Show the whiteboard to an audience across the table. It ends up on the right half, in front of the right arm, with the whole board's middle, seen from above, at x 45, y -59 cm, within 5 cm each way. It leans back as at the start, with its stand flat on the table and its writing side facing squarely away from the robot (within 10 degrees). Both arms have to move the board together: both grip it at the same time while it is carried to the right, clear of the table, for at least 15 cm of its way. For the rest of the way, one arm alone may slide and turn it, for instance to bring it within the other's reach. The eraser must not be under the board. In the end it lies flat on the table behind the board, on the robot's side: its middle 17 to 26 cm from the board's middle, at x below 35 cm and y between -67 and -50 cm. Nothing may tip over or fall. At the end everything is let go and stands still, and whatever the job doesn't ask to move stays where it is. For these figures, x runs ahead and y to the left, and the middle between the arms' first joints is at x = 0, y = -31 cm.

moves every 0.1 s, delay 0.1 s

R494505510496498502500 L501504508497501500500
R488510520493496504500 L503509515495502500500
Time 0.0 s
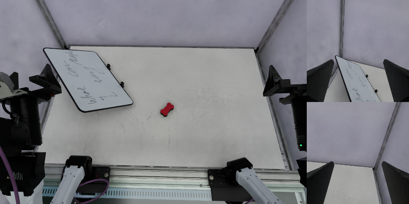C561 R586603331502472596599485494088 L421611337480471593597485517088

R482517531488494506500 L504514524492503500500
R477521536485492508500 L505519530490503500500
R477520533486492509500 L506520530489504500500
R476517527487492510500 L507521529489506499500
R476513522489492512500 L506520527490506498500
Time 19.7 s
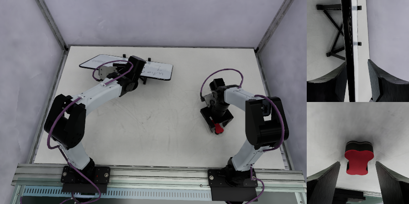C561 R578740347501600498592500540065 L473698405469553579513420559033

R500467503
R499465506503500501500
R499467504
R500473501
R500476501
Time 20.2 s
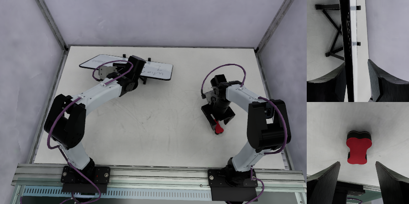C561 R578734347501600498592500540065 L473698406470553579513420558033

R500478502
R500477503
R499476504
R499476503
R499479503
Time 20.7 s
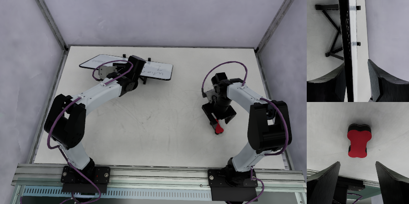C561 R578730347501600496592501540065 L473698406469553579513420558033

R499482503
R499485503
R499486504
R499486505503500501500
R499486505503500501500
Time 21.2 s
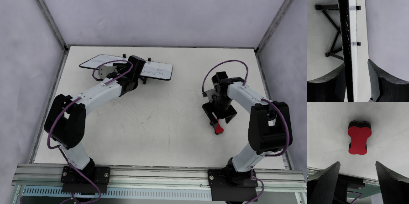C561 R578729346501600496592501540065 L473698406469553579513420558033

R499488504503500501500
R500492502
R500497499
hold
hold
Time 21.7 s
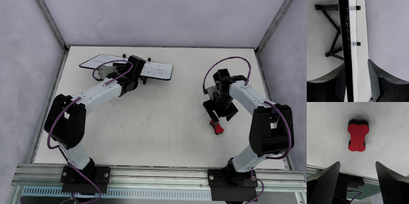C561 R578725347500600499592500540065 L473698406469553579513420558033

hold
hold
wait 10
R499498501502498498500 L495498497499503498521
R499494502505495497500 L490496494499506496521
R495486504509490494507 L480492490498511492526
